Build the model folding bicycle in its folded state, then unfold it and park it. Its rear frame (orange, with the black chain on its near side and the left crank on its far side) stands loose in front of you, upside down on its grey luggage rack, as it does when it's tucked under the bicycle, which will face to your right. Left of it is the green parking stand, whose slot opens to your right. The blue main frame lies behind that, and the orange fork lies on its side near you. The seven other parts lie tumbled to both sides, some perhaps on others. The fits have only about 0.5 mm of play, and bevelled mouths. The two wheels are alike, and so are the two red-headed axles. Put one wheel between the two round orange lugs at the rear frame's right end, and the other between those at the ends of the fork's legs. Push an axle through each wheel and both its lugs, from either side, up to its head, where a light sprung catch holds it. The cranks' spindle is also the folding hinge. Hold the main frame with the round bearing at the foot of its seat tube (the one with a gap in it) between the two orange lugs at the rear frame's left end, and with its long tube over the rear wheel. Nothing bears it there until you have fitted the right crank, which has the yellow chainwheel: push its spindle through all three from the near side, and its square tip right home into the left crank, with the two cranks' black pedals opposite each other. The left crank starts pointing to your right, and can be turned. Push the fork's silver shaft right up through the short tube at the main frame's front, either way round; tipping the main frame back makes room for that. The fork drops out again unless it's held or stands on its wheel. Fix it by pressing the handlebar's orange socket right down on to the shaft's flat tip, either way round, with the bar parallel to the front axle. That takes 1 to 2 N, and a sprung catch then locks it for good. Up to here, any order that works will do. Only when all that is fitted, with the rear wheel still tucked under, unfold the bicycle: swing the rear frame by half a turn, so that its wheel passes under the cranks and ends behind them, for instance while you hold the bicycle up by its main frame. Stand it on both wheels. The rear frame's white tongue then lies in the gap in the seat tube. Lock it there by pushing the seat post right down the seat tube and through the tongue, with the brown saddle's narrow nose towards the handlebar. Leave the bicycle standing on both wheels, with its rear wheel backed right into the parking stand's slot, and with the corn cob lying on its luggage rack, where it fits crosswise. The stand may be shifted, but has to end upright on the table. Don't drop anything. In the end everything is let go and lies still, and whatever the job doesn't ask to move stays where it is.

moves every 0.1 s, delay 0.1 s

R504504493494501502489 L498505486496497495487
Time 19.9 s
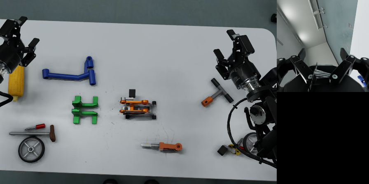C573 R565711358464516592523406525088e594681239 L416714368537525590486406532087e399676252

R509508486487502504489 L496511472492494491487
R510506487489501503492 L493513473493495494492
R510505487490502503500 L492513472493495493500
R511508484487503504500 L493513468492493490500
R509505487490501503500 L494513473493495493500
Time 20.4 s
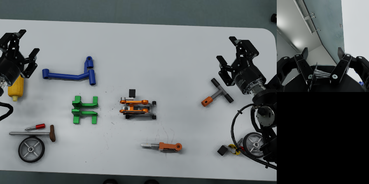C573 R569715352465531589530414542078e599678235 L415718356532530590469414540075e390676241

R510505487490502503500 L494514472493495494488
R511508484487503504500 L494513468493492491488
R509506487490503503500 L495512473494494493492
R510505487490504503484 L494513473494494493486
R510508483487504504484 L493512469493492491487
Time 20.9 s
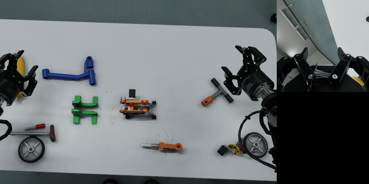C573 R573719345467546582539427556075e603674231 L413723343527536589452424545061e383676230

R510506487490503503490 L495513473494494493492
R510506487490504503500 L494512473494494493500
R511508483487505504500 L494513469493492491500
R509506486491504503500 L495512473494494493500
R510506486491505502486 L495512473494493493488
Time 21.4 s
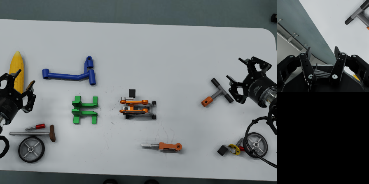C573 R578723337468560574548443567063e606670229 L411729329522542588436438545051e379674220

R511509481487506504486 L494512469494491491488
R510506486491505503491 L496512473495494493492
R511506487492506503500e505487498 L495513472494493494486
R511509481488507504500e506484498 L494512469494490491487
R512505486491505501500 L496512473495493493492
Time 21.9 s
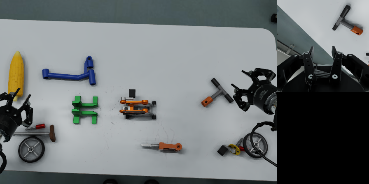C573 R582728328471571564560461570049e608666227 L408733316515548586421453540032e377671211

R511504487492506502487 L495513473495493494500
R512509481489509504487 L495512469495490491500
R510507485491507503491 L497512473495493493500
R510507484492507502500 L496512472495493493495
R513509480490509503500e504487497 L494511469495490491495
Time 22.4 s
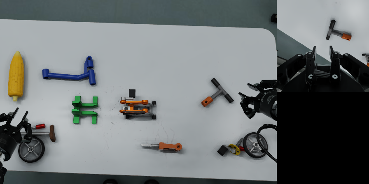C573 R587732320474579555570476567037e609663225 L406739303510553584411468531027e376668204

R511508484492507502500e503485499 L496512473495492494500
R514506486493508501486 L496512473496492494500
R514507481491510503486 L495512469496489491500
R512508483492508502491 L496512472496492493500
R512508483493509502500 L496511473496492494500
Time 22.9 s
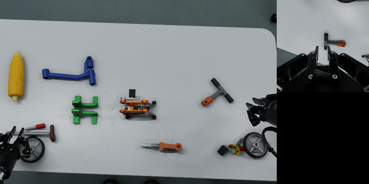C573 R593736310477586545581491558024e610658223 L404744289504558581403483517023e376665198

R513510479491511503500e503489496 L495512469496489492500
R512509482493508502500e502488498 L497511473496492494500
R515506485494509501495 L496511472496491494500
R515509480493512503495 L495512468496488492500
R513509482494510502500 L497511473496491493500
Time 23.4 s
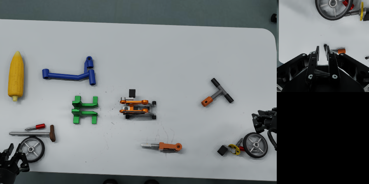C573 R598741300479590538590503543020e611655221 L401749276498563578400496501023e376663192

R515510479494511502500 L500506487498497497500e504501489
R516512474492514503500e502489493 L501501497e503503492
R513510480494509501500e501489498 L501502497
R513505487497508501500 L501501498
R512506485497511503500
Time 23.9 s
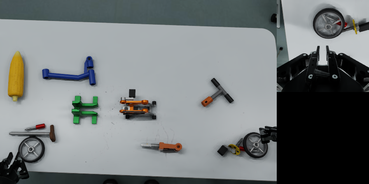C573 R604746290481593531596511524019e612653218 L400751271497565576400500496023e377663189

R514510480495510501500
R508506488497505500500
R506504491498505501500
R507504491498506502500e500492500
R508504490498505501500e500491501 Le503503495
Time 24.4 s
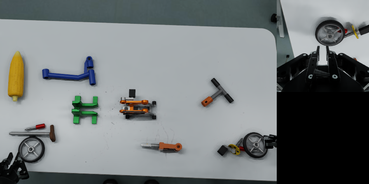C573 R607750283482594529598516510019e613652216 L400751271497565576400500496023e377663189

R507501495500504500500 Le503504494
R505501496500504500500 L500502498
R504503493498503501500
R504503492498503501500
R505504493499504501500
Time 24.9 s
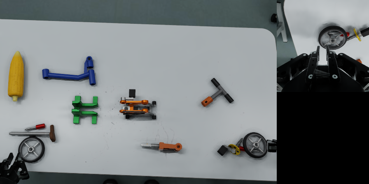C573 R610751280483594528598517503019e613650216 L401751271497565576400500496023e378664187

R503503495
R502501497
Re499495503
Re499496503
R500498502
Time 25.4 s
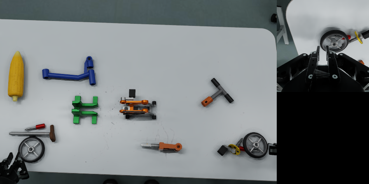C573 R611752277483595528598518500019e613649216 L401751271497565576400500496023e378664187

hold
hold
hold
hold
hold
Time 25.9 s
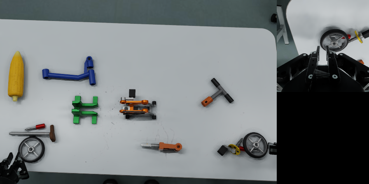C573 R611752278483595528598518500019e613649216 L401751271497565576400500496023e378664187

R499507502 L500506504
R499513503 L500511507
R497515502 L500511509
R498513501 L501508509
R499511501 L501506507
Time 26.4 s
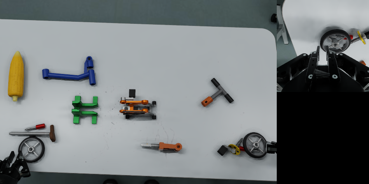C573 R610756279483594528598518500019e612651218 L400755273497566575400500496023e379668187

R499509500 L501505506
R498509500 L500505505
R499509500e498501508 L501505505
R499508500e498501509 L501505505
R499503503 L501504504
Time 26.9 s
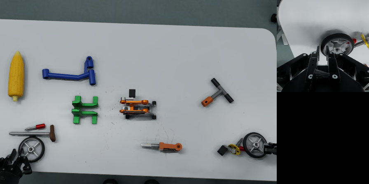C573 R610760279483595528598518500019e612654220 L400758275497565576400500496023e380672188

R499503502 L501502503
R500502501500500500482 L501500502501500500476
R500501500499500500482 L501500502501500500476
R499501500499500500491 L500500501500500500488
R499501500500500500491 L500500501500500500489
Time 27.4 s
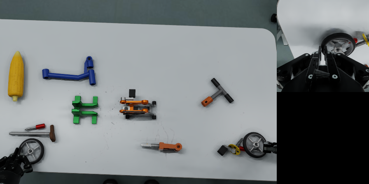C573 R610761280483595528598518500010e612654221 L400759276497565576400500496011e381673188

R500501500500500500491 L500500500500500500489
hold
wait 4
R497480499500496499491 L502483501500504501490
R494459500501491498491 L504466501499508503490
R489457505503486497491 L506469502499514505490
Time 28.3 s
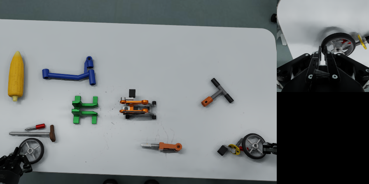C573 R608756279482595526598517504010e612652220 L401755276499565576400499499011e379670189

R482467506504483497491 L508482501499518507490
R472477505503482499491 L508488502499518507490
R468483505503483499491 L510488503500516506490
R474489505503488499491 L507490504500512505490
R473492504502489499491 L509491504500511504490
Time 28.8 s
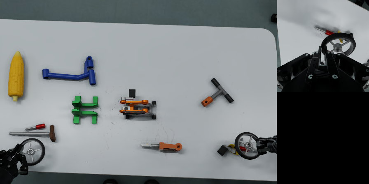C573 R597744281479595524593513533010e612644218 L406746276513566574404490527011e375657194

R469494504502488498491 L513489506501512505490
R466495505503487499491e497496512 L513489506502512504490
R465499504503487499491e496497515 L515490506502512504490
R464499507503486499491 L516490506502513505490
R463501506502486500491 L518489506502512504490
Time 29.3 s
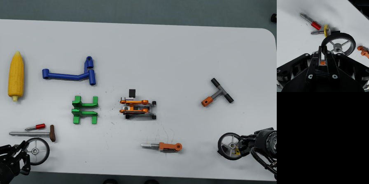C573 R582743282477595522585508553010e611644223 L412742278523567571413482546011e374653197

R465506504502487500491 L519489507502512504490
R464509503503486499491 L523488508503514505490
R468508502502487500491 L520489508503512504490
R469512502502485500491e490504523 L524488509504512504490
R471518503504483499491e487506526 L529487510505515506490
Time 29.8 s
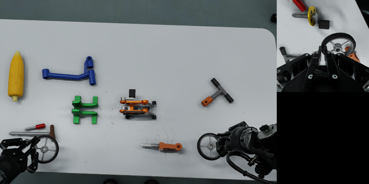C573 R565747284473594519569505572010e608648231 L422737281533567567427473563011e374653200

R479512504503488500491 L524488509504511503490
R484514502502489500491 L524488510504510503490
R486521503503486499491 L531489510505513505490
R487518499502489500491 L528488510505511503490
R493508499500496500491 L528488511506510503490
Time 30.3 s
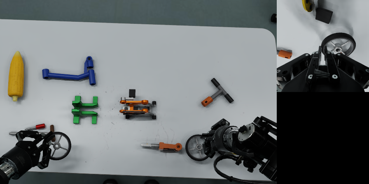C573 R556756286470594517550500587010e604652241 L434733284542566563446462575011e374658204

R497502500e496497506 L531488512506512505490
R497500501 L530487511505510503490
R497498503 L530487512507510503490
R497499502 L534488511507512504490
R497499501 L533488511506510503490
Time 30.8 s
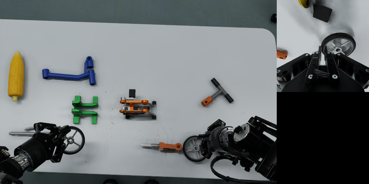C573 R554757286470594516548500588010e602653243 L447729288547564560465451580011e375666210

R498499500 L533487512507510503490
R499499501 L536488512508512504490
L533488512507510504490
L533489512507509504490
L536489513509511505490
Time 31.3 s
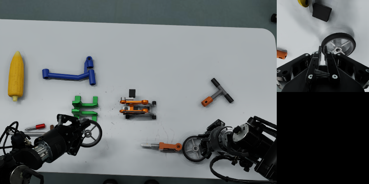C573 R553758286471594516548500588010e602653243 L462726292553562558484440579011e380674221

Re498494503 L533489512508510504490
Re498494504 L532489512508509504490
R500499502 L535491512509510506490
R500500500 L532491510508509505490
L532490510508509505490
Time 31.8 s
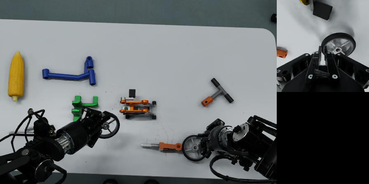C573 R553757286470594517548500588010e601652244 L478723297556560557504429570011e387679235

L534492511510510506490
L529492509508508504490
L530494509508508506490
L534495511511510509490
L527493508508507505490
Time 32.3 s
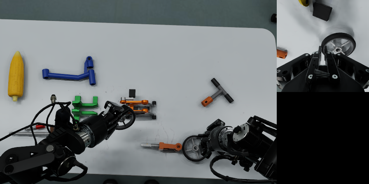C573 R553757286470594517548500588010e601651244 L492721302558558557523421557011e397679247

L526494507508507505490
L530498509511509509490
L534497509513511510490
L532497509513511510490
Re498495503 L527500507512510511490
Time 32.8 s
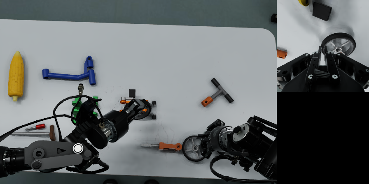C573 R553757286470594517548500588010e601651244 L505721306558556559543417536011e409676258

Re498495503 L524501506512509511490
L516500503508506506490
L513501502507506507490
L512505503509506509490
L511502503508505506490
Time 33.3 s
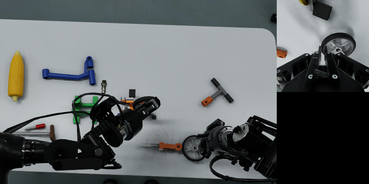C573 R553757286470594517548500588010e601650245 L513723309556555561560422515011e418673264

L508503501506504505490
L507503501506504506490e511492506
L507504501506504506490e511492506
L507502502506504505490
L506500501504503503490
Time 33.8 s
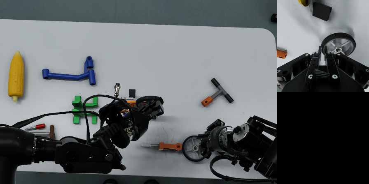C573 R553757286470594516548500588010e601650245 L516726310555554564569428502011e424670266

L503500500
L501501500
L501502500
L500503500
L501503499
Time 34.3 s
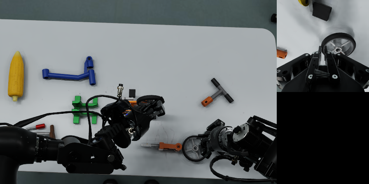C573 R553757286470594517548500588010e601650245 L516726310555554564571429499011e425670267

hold
hold
L502499499
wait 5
L500500500
L500501499500500499490
hold
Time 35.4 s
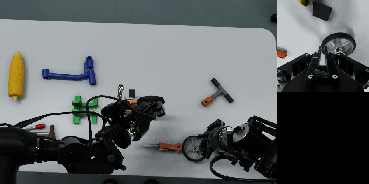C573 R553757286470594517548500588010e601650245 L517727310555553564570429499011e425670267

L499502500500499499490
hold
L499502500500499498490
hold
L499502500
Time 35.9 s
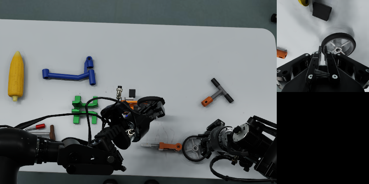C573 R553757286470594517548500588010e601650245 L517727309556552564569427499011e425671266

Le497509496
L499501501500499499490e496510495
L497505499
L499502500500499498490
L498504501
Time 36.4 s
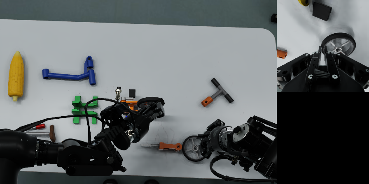C573 R553757286470594517548500588010e601650245 L517728309556552565568426500011e424674265

L496508500
L493516500
L493520500
L491523499
L494516498e495518489
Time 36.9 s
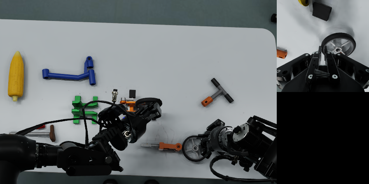C573 R553757286470594517548500588010e601650245 L515734310557550565567425500011e423678263

L496510499e495518488
L495513499
L495512499
L498506500
L497507500
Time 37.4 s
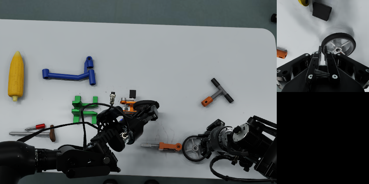C573 R553757286470594517548500588010e601650245 L513739310557550565567425500011e421683259

L497507500
L497509499e497513490
L496510499e497515488
L496509498
L497507498
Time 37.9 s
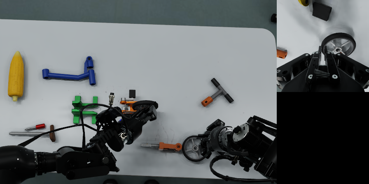C573 R553757286470594517548500588010e601650245 L512740310557549565566425499011e420686257

L497506498
L497506498
L497506498
L498505498
L498504499
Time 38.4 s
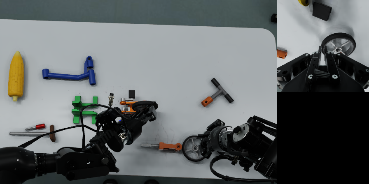C573 R553757286470594517548500588010e601650245 L512741310557550565566425499011e420687256

L499503499
L499502499
L499502499
L499502499
L499502499
L499502499
L499502499
L499502499
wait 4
L500501500
hold
L500500500500500500514
L500500500500500500509
L500499501500500500506
